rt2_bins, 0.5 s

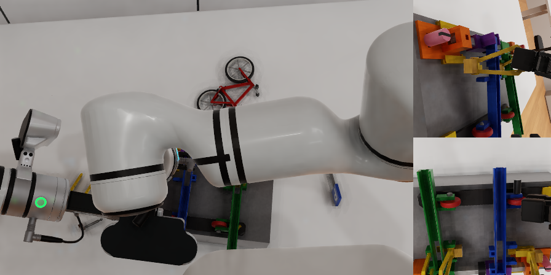R 352 67 131, 39 -5 -92, 21 98 4, 8. L 267 81 118, -11 -87 -49, -25 -45 86, 13. Camera 87 33 753, 42 -4 -91, -10 -100 0

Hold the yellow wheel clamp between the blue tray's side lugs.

0 126 121 125 128 128 128 255 128 128 128 128 128 128 202
